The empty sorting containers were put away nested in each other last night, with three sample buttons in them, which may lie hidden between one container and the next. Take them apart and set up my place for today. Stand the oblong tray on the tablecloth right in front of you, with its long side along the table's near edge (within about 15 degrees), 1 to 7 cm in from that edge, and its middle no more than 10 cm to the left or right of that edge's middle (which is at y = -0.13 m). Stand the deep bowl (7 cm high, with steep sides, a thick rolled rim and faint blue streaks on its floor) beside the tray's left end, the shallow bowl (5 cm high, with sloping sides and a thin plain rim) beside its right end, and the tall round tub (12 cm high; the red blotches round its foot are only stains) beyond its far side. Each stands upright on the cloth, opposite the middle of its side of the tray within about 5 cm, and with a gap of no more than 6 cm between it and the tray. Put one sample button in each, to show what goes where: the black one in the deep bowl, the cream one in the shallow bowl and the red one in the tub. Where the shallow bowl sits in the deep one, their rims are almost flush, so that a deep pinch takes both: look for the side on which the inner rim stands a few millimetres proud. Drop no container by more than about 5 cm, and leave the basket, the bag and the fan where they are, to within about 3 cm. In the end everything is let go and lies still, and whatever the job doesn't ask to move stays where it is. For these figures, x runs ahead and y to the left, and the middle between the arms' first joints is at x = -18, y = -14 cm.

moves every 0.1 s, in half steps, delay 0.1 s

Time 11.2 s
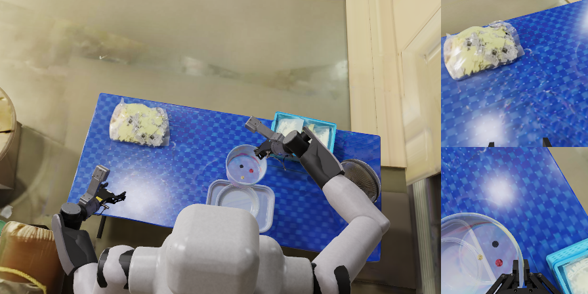C572 R537840361460590518556508582005e601756281 L404847323526582551588502453071e423772218

R506584560500474496496
R502584536500486498496
R501570512
R500552504
R500534500
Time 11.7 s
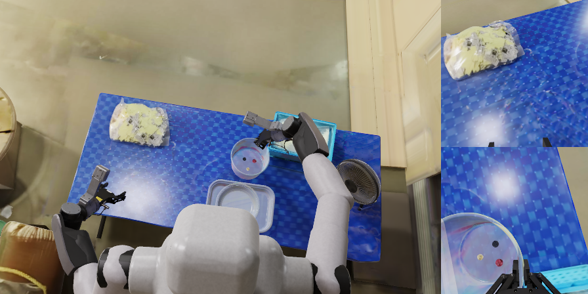C572 R539857373458590512540506591005e579756297 L404847323526582551588502453071e423772218

R500528496
R500516496498500498522
R500508496498500498522
R498502500500500500518
hold
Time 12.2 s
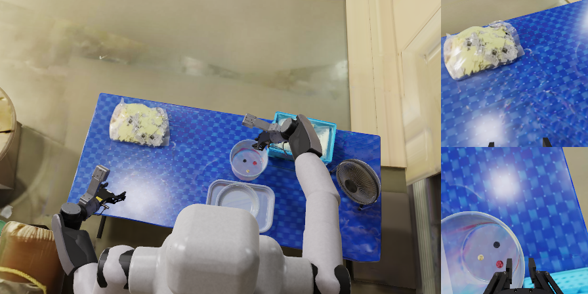C572 R538862373459590511541507591024e572756299 L404847323526582551588502453071e423772218

hold
hold
R510478497
R520458494
R526444481500508500500
R521438468498516498500
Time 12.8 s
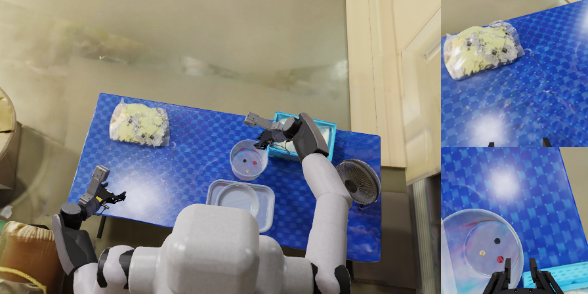C572 R541856372460591512542507591026e581756296 L404847323526582551588502453071e423772218

R503458451493538493500
R491480447491556489500
R469498431487560491500
R467504429487562491500
R460508426487564491500
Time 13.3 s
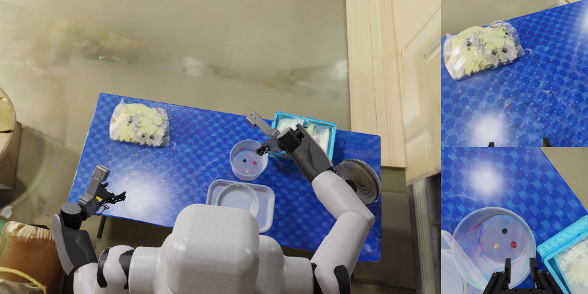C572 R542849362477595520577505563026e594762282 L404847323526582551588502453071e423772218

R454510422487564491500
R454512424487562493500
R471510427485568487500e397562434
R472522437487554491500e417546450
R475536446487538495500e445528471
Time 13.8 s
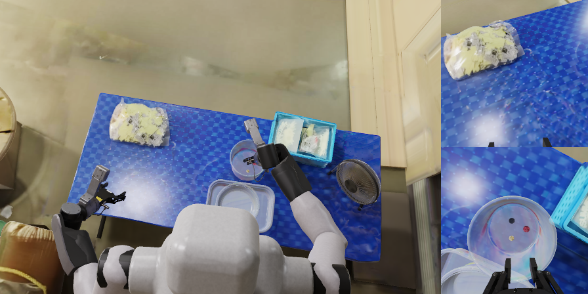C572 R536850351495598521597500522026e580777269 L404847323526582551588502453071e423772218

R483528468492516499500
R499512490
hold
R500502496
hold
hold
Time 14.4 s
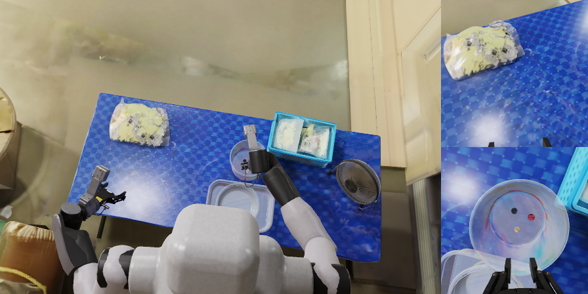C572 R533854345498598518599500511026e574780266 L404847323526582551588502453071e423772218

hold
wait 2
R498522504
R499542508
R503570512
R506584518e501480546
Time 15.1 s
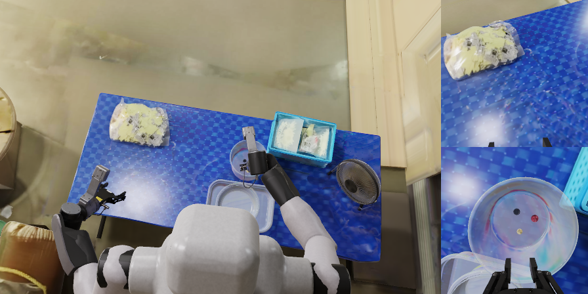C572 R532860346497598518599501510026e574779268 L404847323526582551588502453071e423772218

R506592516e487480552
R510590521
R506576518
R503560514
R503540512
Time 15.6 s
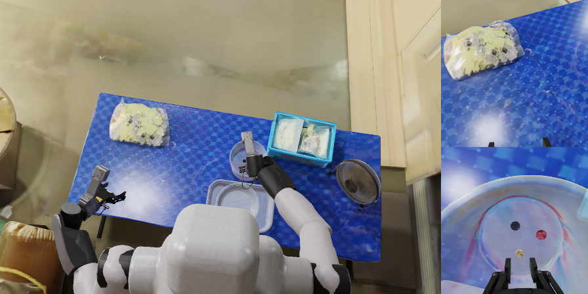C572 R532882349498598518599501510026e569775277 L404847323526582551588502453071e423772218

R503526508
R503510508
R503502506
R502498504
hold
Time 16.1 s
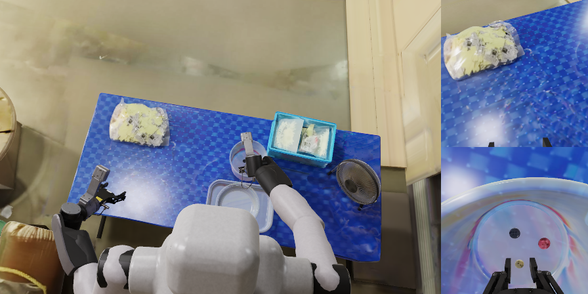C572 R532886350498598517599500510026e564774281 L404847323526582551588502453071e423772218

hold
hold
hold
R502502502
R500504500
R498504500
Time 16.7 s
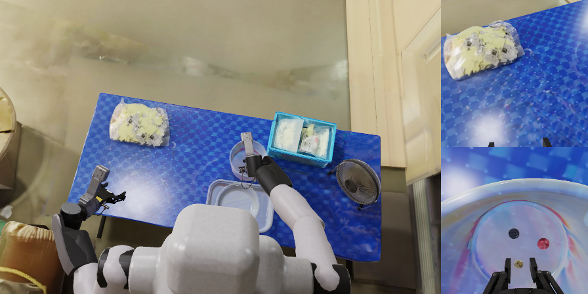C572 R533887350498598517599500510026e564774281 L404847323526582551588502453071e423772218

R496504500
R498504502
R498504502
hold
R500500500
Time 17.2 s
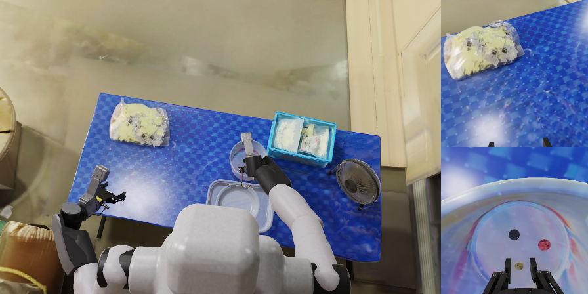C572 R533887351498598517599500511026e563774282 L404847323526582551588502453071e423772218

hold
hold
hold
R500504498500500500494
R500504500500500500494
R500504500500500500492
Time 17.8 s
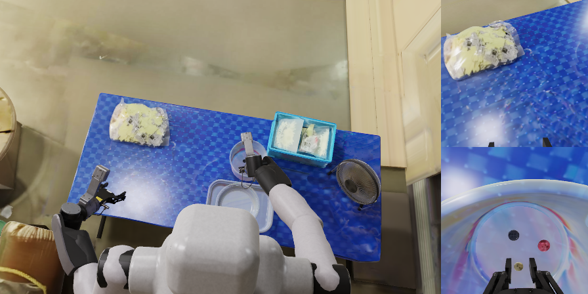C572 R533888351499598518599499510023e563774282 L404847323526582551588502453071e423772218

R496504498500500500495
R494504499500500502488
R492504499500500502490
R494504497498500502495
R496502496
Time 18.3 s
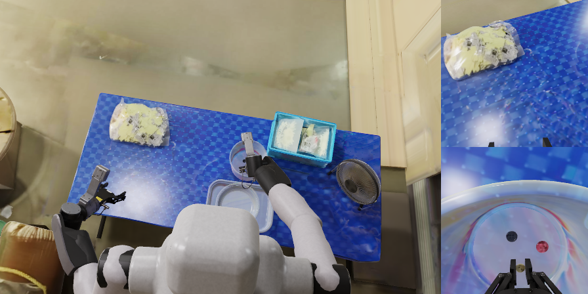C572 R533888351499598518599499510012e563774282 L404847323526582551588502453071e423772218

R496502496
R496502496
R496502496
R496502496
R496502496
R496502496
R495482492
R497460488
R501430488
R503412486
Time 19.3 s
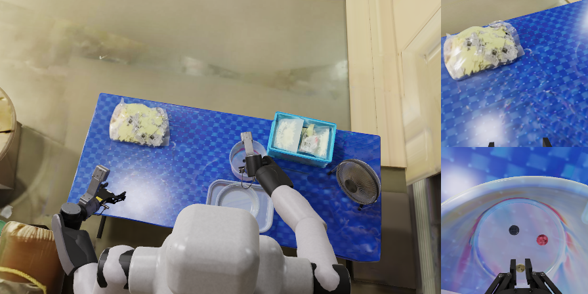C572 R533882349499599517599499510012e567775279 L404847323526582551588502453071e423772218

R499404486
R499402486
R498404482
R498404480
R484436443500488502490
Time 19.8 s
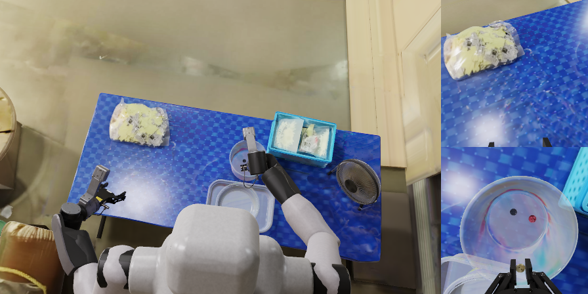C572 R533859345499599517599499511012e577778268 L404847323526582551588502453071e423772218

R471466412500476502490e552498457
R464510379498470500490e566490457
R468530377502466498490
R463550373498466500490
R464558379498466500490
